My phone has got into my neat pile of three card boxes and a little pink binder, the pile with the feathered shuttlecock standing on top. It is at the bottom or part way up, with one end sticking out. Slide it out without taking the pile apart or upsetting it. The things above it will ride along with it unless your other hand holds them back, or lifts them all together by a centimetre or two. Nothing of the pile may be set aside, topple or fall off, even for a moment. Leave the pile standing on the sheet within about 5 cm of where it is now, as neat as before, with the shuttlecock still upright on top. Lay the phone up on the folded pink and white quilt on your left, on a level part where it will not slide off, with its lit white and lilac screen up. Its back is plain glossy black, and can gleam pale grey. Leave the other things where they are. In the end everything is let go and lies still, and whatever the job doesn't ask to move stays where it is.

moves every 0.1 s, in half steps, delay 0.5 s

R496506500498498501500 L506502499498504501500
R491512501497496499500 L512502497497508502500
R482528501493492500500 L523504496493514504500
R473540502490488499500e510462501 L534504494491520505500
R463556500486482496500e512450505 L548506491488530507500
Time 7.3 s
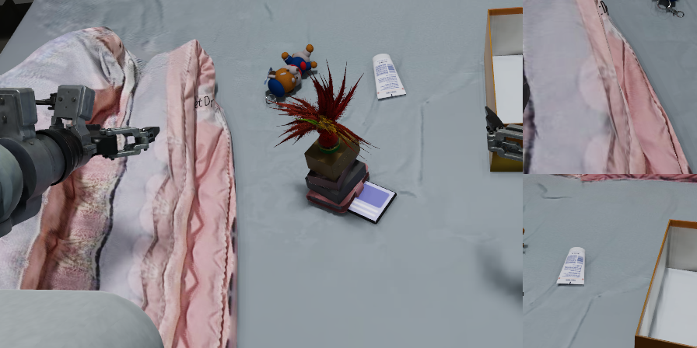C549 R550645391489526596599496513101e583651236 L413647409522559578597499474102e319612307

R457566502484478496500 L556508489485536511500e528432512
R452576505482476497489 L564516491485536511500e541390504
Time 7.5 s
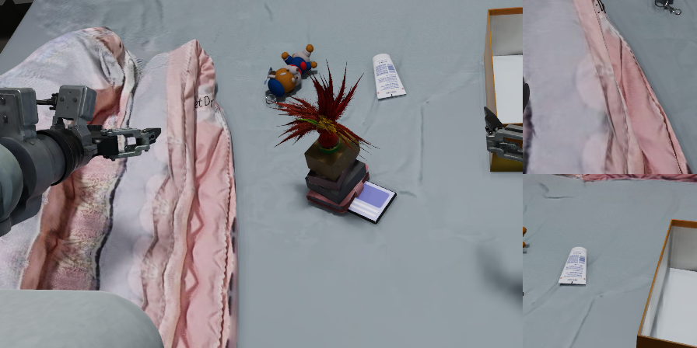C549 R549646391487526596599496514101e583651236 L414647408523560576596499471102e319612307

R447584505481474495489 L559522494488534511500
R450588506483472494492 L555540491494524506500
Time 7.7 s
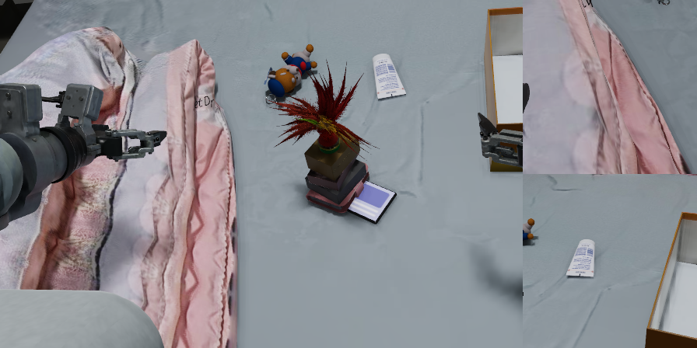C549 R546650391483529594598497519101e584648236 L418648407528564572593500464102e320611309

R452586509483472494500 L558552492498516501500
R459588512484472493500 L566576483504512495500e530482529
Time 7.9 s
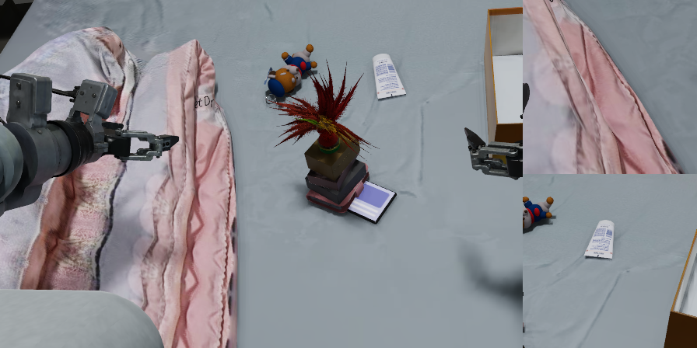C549 R541656391476535591596496527101e585643237 L426649405536568563587500450102e323604310

R457586513487470494500 L568586482510504490500e528488532
R462588515487470494500 L561602474514498488500
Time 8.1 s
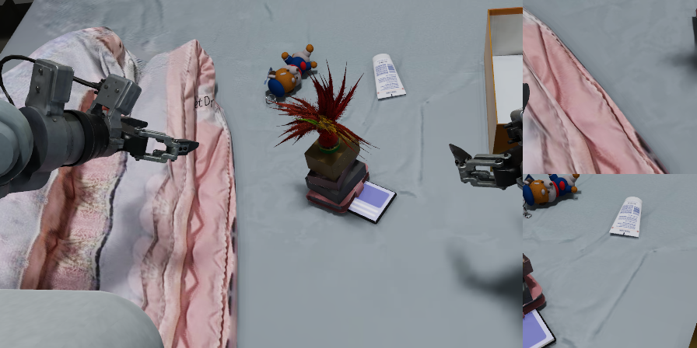C549 R534663392467541585593497537093e586636241 L433651403542572555579501439102e327595311

R463588517488470491500 L562610476517494486500
R469580518491472492500 L564616470516492484500
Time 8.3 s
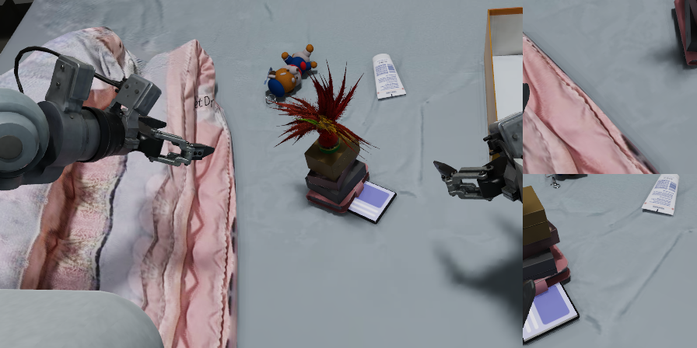C549 R529672393459546579588497547091e587628248 L439656403544572553576501434102e331591314

R470572515492474493500 L564616467516492484500
R477556516494480494500 L558608469513494486500
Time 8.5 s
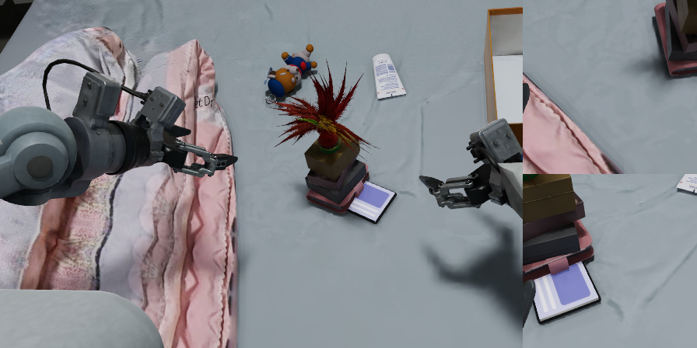C549 R523679394451549572582497557091e587618257 L446663403548567556575501434102e334591318

R482544513495484496500 L553602472511494487500
R489530509496490498500 L541580483510494490500
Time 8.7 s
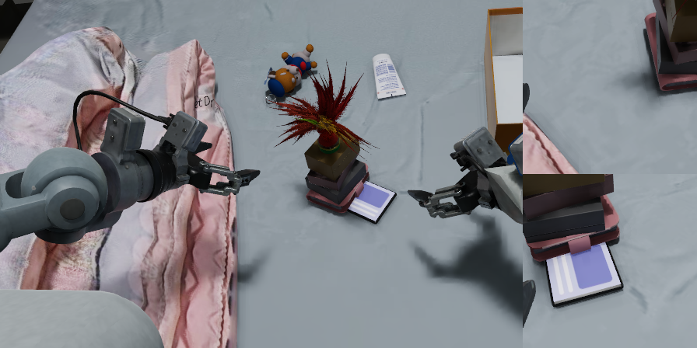C549 R518688396445554564575498567091e585611268 L453672403550559563577502436102e337593324

R493520508498494497500 L533570485507496492500
R496508505 L520544495506496494500
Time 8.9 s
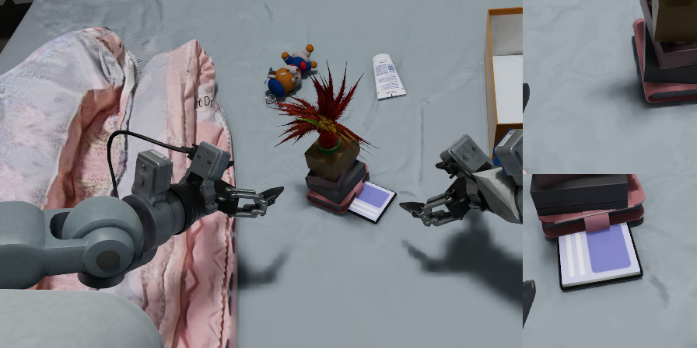C549 R514695397440557556567498574091e583608277 L459682401552550570579502439102e344598333

L511532496503498498500
L504514500e501528506
